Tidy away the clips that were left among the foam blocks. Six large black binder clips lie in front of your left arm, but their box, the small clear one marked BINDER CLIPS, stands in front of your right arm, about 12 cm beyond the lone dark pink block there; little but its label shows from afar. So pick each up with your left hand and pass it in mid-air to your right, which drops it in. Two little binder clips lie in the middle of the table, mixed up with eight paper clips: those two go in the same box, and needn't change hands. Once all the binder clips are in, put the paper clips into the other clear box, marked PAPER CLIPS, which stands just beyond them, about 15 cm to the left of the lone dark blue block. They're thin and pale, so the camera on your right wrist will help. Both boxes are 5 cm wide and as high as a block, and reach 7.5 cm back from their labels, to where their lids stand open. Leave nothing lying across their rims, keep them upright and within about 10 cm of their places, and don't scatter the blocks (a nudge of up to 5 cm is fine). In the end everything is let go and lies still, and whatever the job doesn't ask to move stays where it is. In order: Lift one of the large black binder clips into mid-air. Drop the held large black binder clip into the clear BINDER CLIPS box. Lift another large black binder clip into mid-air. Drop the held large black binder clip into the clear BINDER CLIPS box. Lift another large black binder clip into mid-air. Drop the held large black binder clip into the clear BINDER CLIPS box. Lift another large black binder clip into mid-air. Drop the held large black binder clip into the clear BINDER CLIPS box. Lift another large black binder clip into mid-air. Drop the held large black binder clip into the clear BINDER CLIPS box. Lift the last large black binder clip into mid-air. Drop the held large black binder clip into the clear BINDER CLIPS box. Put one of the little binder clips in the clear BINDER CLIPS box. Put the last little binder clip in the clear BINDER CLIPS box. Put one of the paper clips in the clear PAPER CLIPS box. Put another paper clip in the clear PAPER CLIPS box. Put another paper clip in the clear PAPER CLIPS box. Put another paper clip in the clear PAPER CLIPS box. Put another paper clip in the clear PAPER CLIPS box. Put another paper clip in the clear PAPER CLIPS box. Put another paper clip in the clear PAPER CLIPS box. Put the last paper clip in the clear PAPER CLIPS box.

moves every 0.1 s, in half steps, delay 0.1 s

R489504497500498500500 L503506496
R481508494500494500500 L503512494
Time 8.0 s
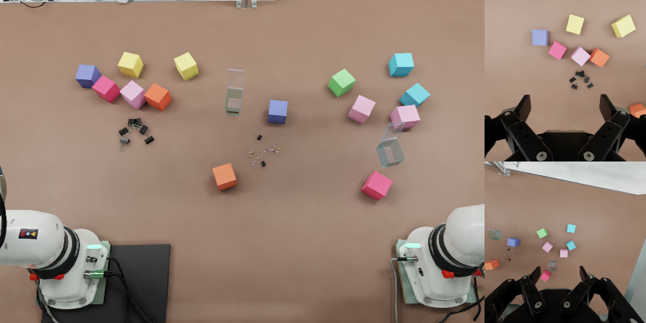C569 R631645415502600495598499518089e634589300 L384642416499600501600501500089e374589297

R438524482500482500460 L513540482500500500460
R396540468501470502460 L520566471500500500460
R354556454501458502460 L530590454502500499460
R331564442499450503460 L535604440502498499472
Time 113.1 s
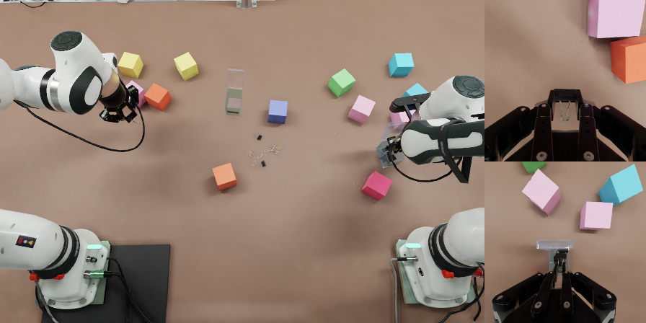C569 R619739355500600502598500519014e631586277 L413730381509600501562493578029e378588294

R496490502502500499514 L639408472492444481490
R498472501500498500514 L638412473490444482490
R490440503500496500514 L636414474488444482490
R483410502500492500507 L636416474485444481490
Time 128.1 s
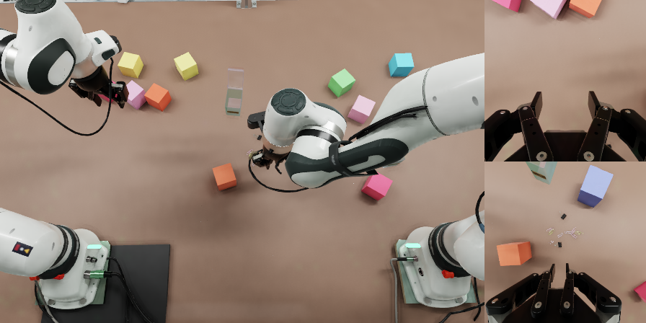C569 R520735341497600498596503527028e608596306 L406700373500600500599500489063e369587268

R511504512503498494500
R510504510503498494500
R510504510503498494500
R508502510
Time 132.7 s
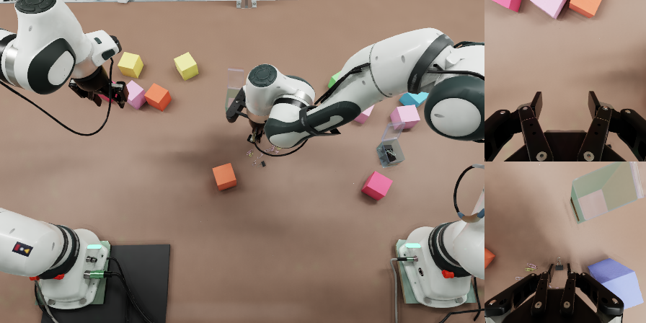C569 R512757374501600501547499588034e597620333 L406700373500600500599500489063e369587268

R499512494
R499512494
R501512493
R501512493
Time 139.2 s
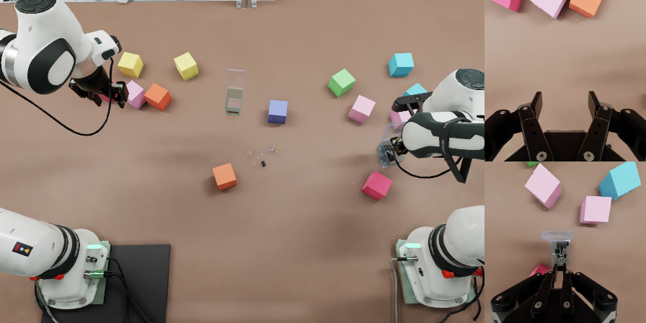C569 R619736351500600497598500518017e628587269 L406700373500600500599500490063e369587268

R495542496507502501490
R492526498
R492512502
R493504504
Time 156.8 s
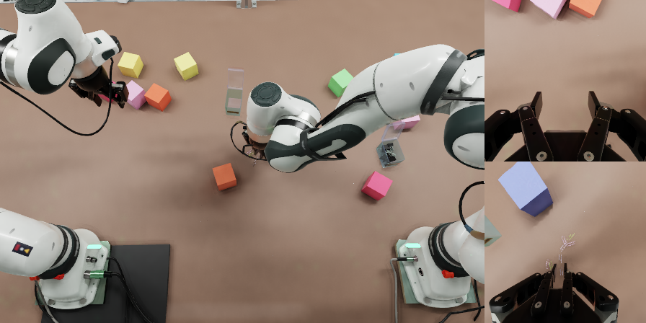C569 R511749355499600499574500433020e595609318 L406700373500600500599500490063e369587268

R493502499
R496502502
hold
hold
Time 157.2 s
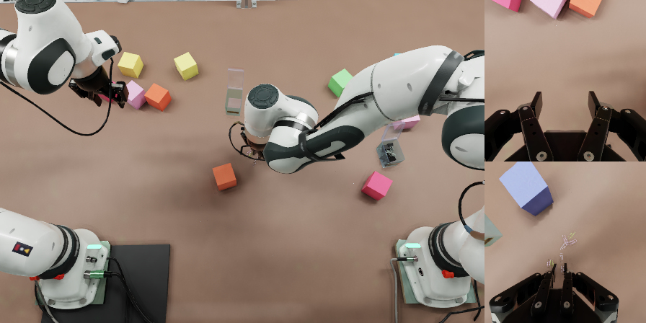C569 R510750355500600500574500432020e595609318 L406700373500600500599500490063e369587268

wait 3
R505506502
R507514505
R513528511
R518540515
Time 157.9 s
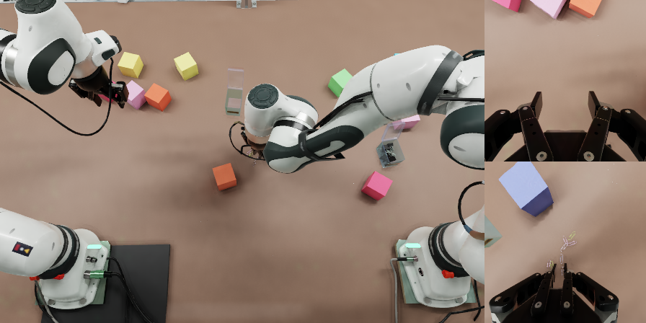C569 R511751355501600500574500432020e594610319 L406700373500600500599500490063e369587268

R511536512
R505528509
R497518504
R495512503
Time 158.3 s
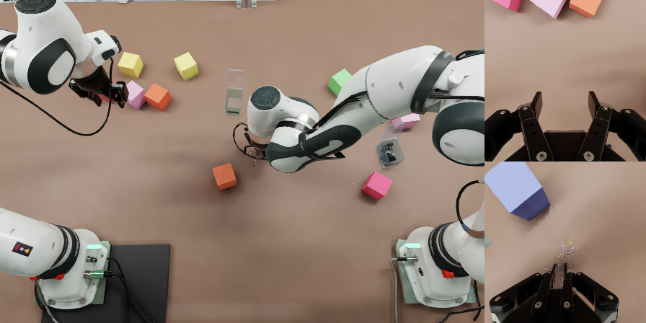C569 R513756357502600500573499432020e593612321 L406700373500600500599500490063e369587268

R494508501500504504500
R494506501500506504500
R494506501500506504500
R494506501500506504500
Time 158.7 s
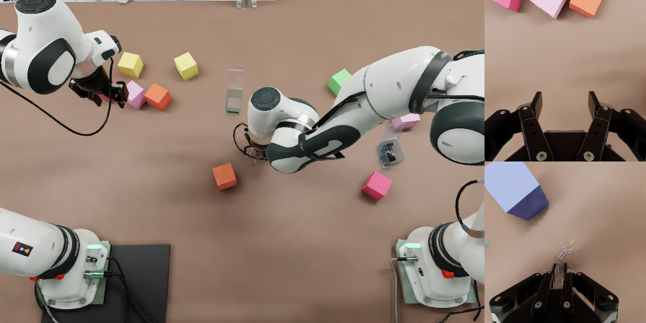C569 R513757357501600500572499431020e593612321 L406700373500600500599500490063e369587268

R494504501
R496504500
R496504500
R497504499
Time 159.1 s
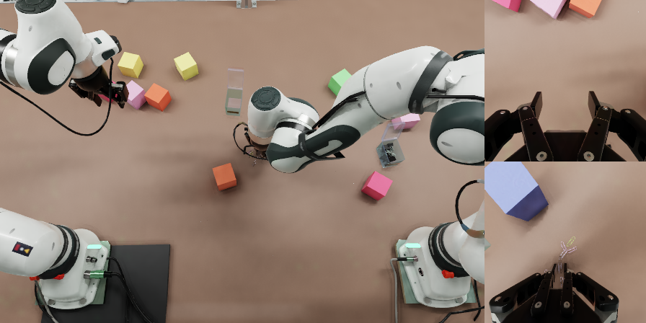C569 R513757357500600500571500430020e593612321 L406700373500600500599500490063e369587268

R499504498499498503492
R501504497500496500492
R503504496500494500486
R504500495500492500493
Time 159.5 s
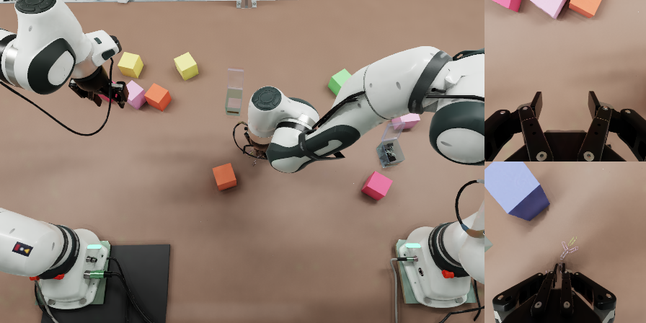C569 R512757358500600500571500430013e593612321 L406700373500600500599500490063e369587268

R504498495500490500488
R506494494499488498493
R508486493499488498494
R507478492499490498494
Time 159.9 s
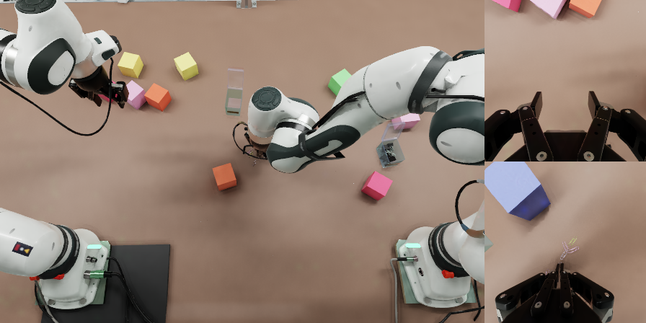C569 R512757358500600501572501431006e593612321 L406700373500600500599500490063e369587268

R503442501499488498494
R499406510499486498494
R481372549499472498494
R467352582499460498494
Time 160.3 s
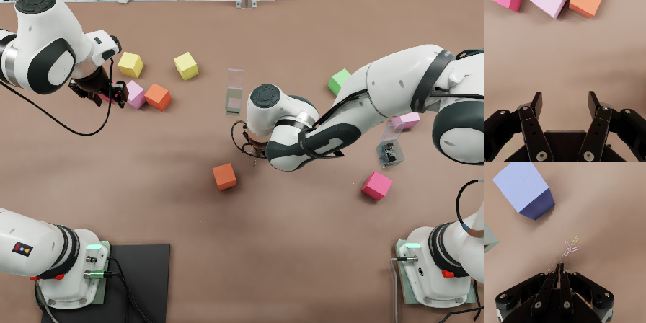C569 R510750360500600501575501434006e595611321 L406700373500600500599500490063e369587268

R452374613497450499494
R440410628495444498494
R428454635493440499494
R415490637491438500494
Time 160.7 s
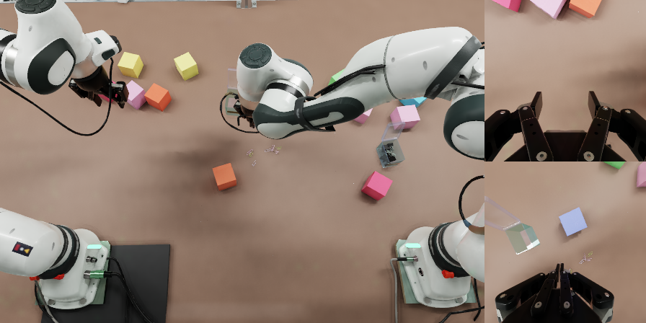C569 R504732380501600504590501456006e596614324 L406700373500600500599500490063e369587268

R412510630489440501494
R414516627491444500494
R433512594493460499494e444626547
R449504562494472501494
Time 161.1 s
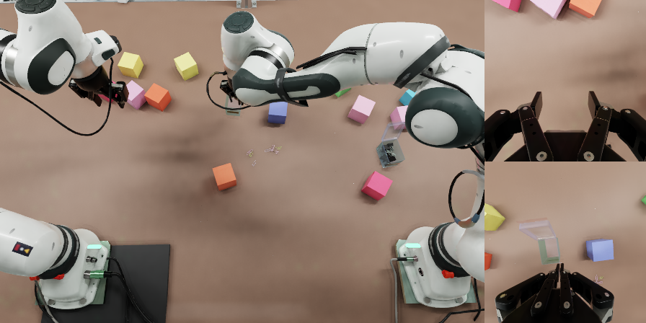C569 R494734399500600501598500480006e590627333 L406700373500600500599500490063e369587268

R468496529496482500494
R480486509497486499494
R488480500499490498494
R495480496499492498494
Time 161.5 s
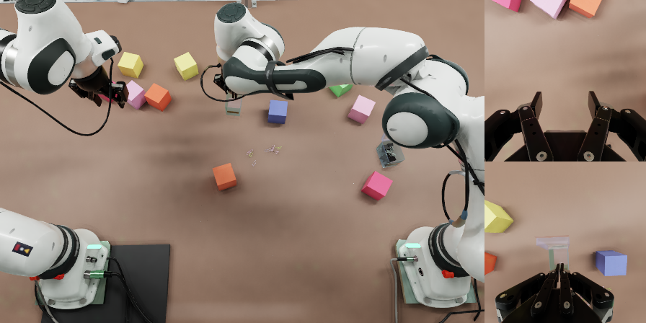C569 R490736403499600500599501484006e586636336 L406700373500600500599500490063e369587268

R497482495499492498494
R502484495498492496494
R501486497499494498494
R501488497
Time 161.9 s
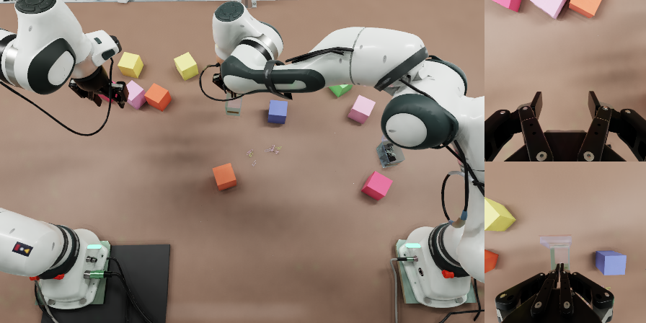C569 R490735402500600500599500486006e586637336 L406700373500600500599500490063e369587268

R501494497
R503498496
R503498496
R503498496
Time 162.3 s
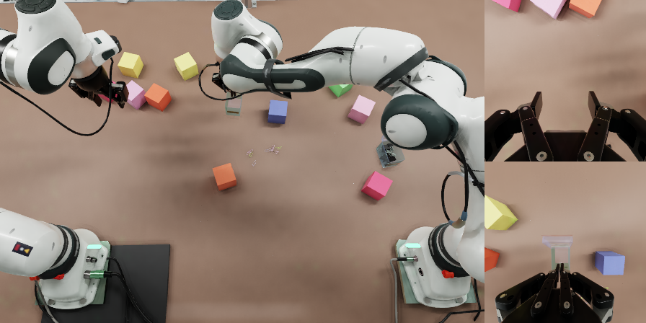C569 R490734403500600500599500488006e586637335 L406700373500600500599500490063e369587268

R503498496
R503498496
R501498497
R501498497
R501498497
R501498497
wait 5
R502508499
R502514499
R499534498
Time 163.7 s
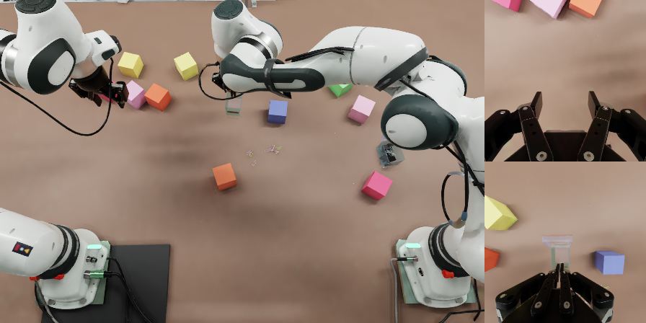C569 R490734402500600500599500488006e586637335 L406700373500600500599500490063e369587268

R497554499
R494564501500502500494
R489570504
R483556507
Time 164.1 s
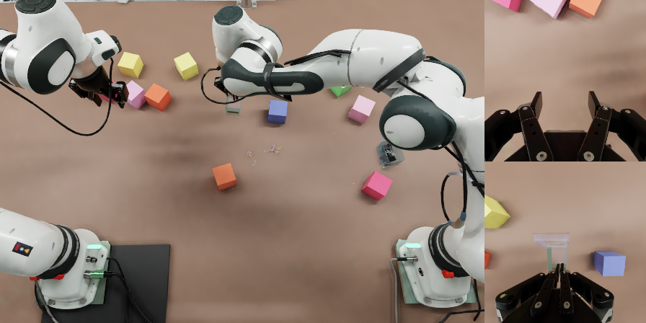C569 R492740401502600499599498488006e585638336 L406700373500600500599500490063e369587268

R482540510501504506494
R482524512503504505494
R482514512503504505494
R483506511503504505494
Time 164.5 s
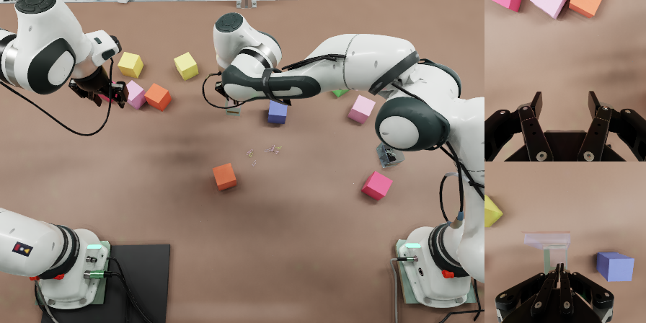C569 R492744401502600499599498488006e585640336 L406700373500600500599500490063e369587268

R482502510502504504494
R486480508502502504514
R486456508502500504507
R492448498501502502507
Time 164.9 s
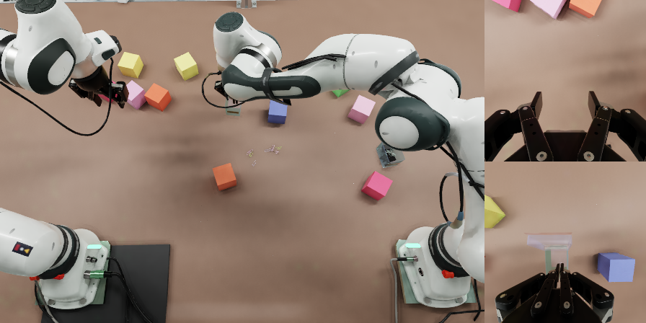C569 R491742402501600500599499488015e585639336 L406700373500600500599500490063e369587268

R496446484499504503500
R510462440498516501505
R524480398497526499507
R542502356497538499507
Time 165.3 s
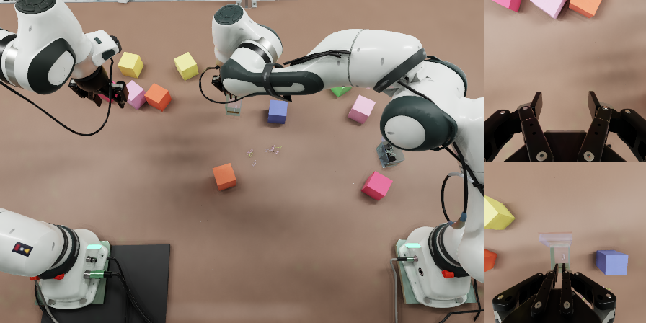C569 R490736398500600500599500483019e586633333 L406700373500600500599500490063e369587268

R554514332499542498500
R565538319500546500500
R569558314502546499500
R571562318502546499500
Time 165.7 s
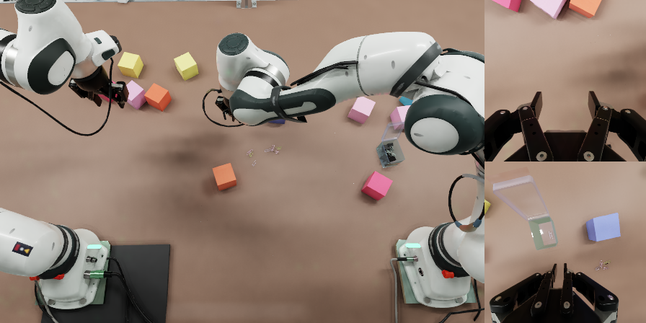C569 R495742375500600499593500462020e589621327 L406700373500600500599500490063e369587268

R568556324502546499500
R558530359503540501500
R545506391503532501500
R529488436503522501500
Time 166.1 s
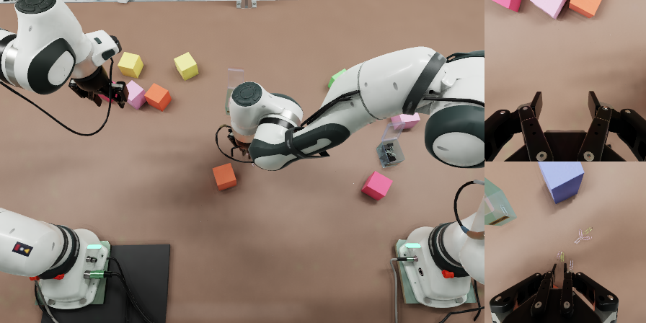C569 R502751353501600498584498446020e591614320 L406700373500600500599500490063e369587268

R517480468504512503500
R505482488504508503500
R499486494502504504500
R496490493
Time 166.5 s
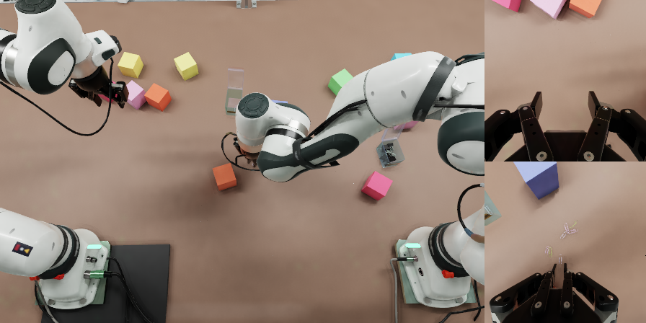C569 R506750348501600499580498441020e592610317 L406700373500600500599500490063e369587268

R493492492
R495492491
R498494492e498494488
R498494492
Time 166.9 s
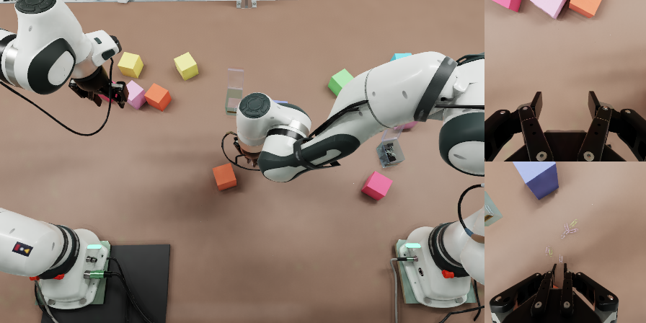C569 R505749347500600499580499440020e593609316 L406700373500600500599500490063e369587268

R498496496
hold
R500502504
R503504505
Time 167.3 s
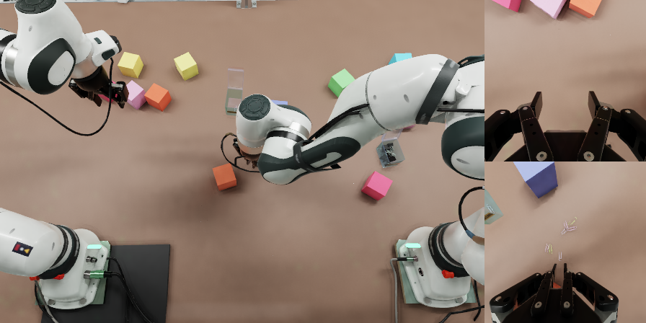C569 R505748346500600500580500440020e593609315 L406700373500600500599500490063e369587268

R502504504
hold
hold
R496502497
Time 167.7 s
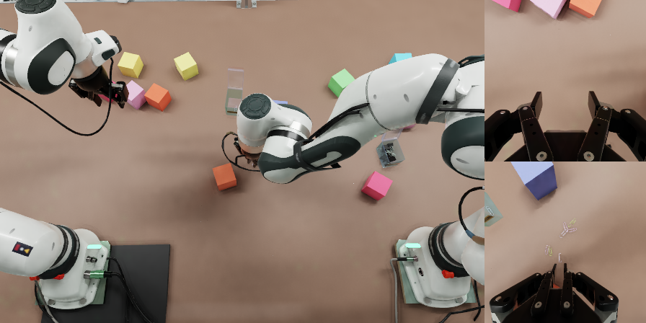C569 R505748347500600500579500439020e593608315 L406700373500600500599500490063e369587268

hold
hold
hold
hold
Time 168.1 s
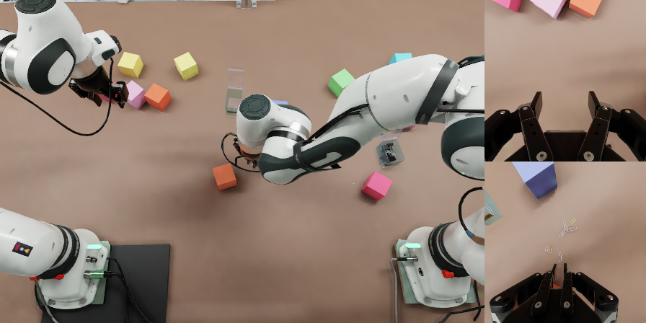C569 R505748346500600500580500440020e592609315 L406700373500600500599500490063e369587268

hold
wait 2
R500510504
R502516508
R509532516
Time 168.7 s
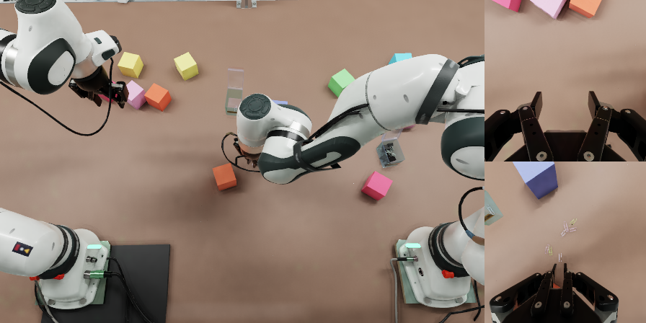C569 R505749347500600500580500440020e592609315 L406700373500600500599500490063e369587268

R511548519
R509546516
R504538511
R498528505500502500500
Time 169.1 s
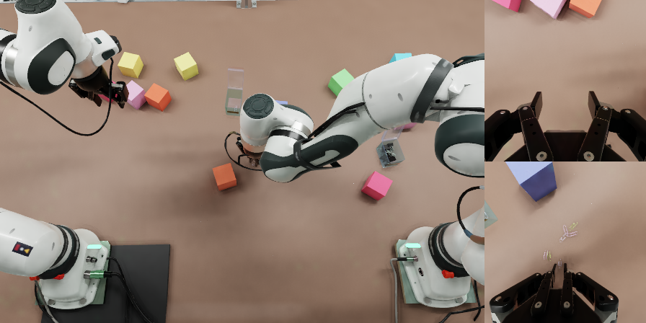C569 R508754349500600499580500439020e591610317 L406700373500600500599500490063e369587268

R496520505
R496514505502504499500
R496514505502508499500
R495512503502508499500
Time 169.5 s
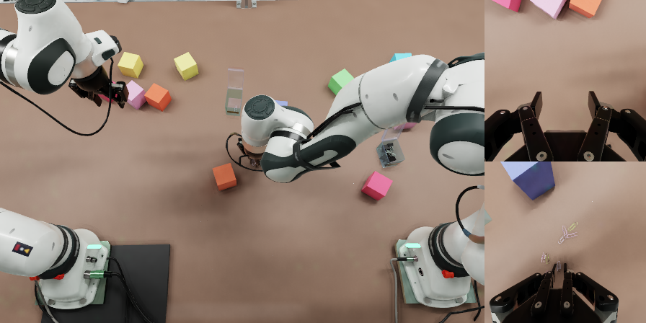C569 R508755349500600499579500439020e591611317 L406700373500600500599500490063e369587268

R494512501502510499500
R494510501502508499500
R493510499502508499500
R494510501502506499500
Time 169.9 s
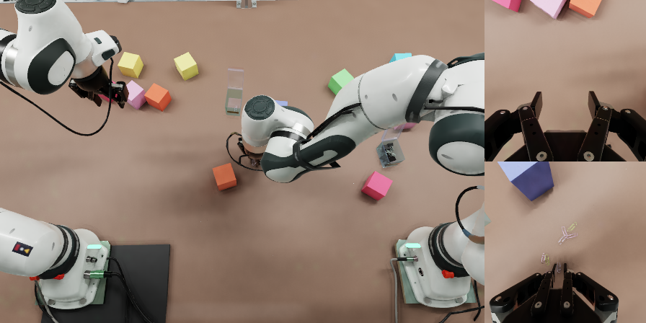C569 R508755349500600499578500438020e591612317 L406700373500600500599500490063e369587268

R494508501502506499500
R494508501502502499492
R493506504502498499492
R495504507502494499486
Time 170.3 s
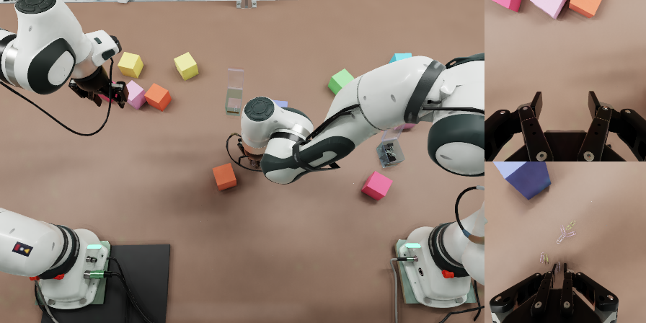C569 R508756349500600499577499436012e590612317 L406700373500600500599500490063e369587268

R495502507502494499493
R497500506502492499489
R497500504500492500494
R499492503500492500494
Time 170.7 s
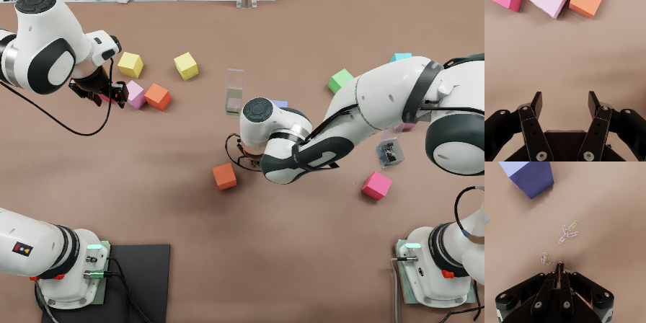C569 R507757349500600500578500438006e590612318 L406700373500600500599500490063e369587268

R499484503500494500494
R497448511500490500494
R494412519500488500494
R487380555499478498494
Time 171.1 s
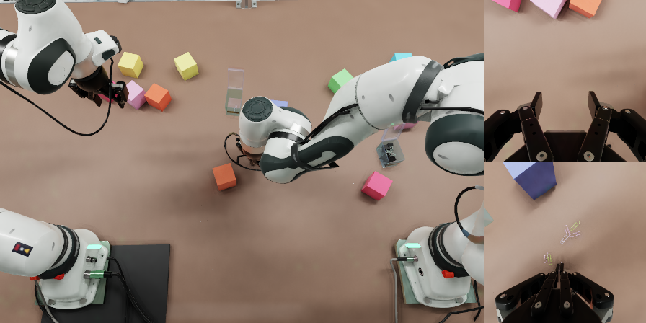C569 R506755351499600501579501438006e590612318 L406700373500600500599500490063e369587268

R482358587497468499494
R471380623496460497494
R463414641495454498494
R454456646493452499494
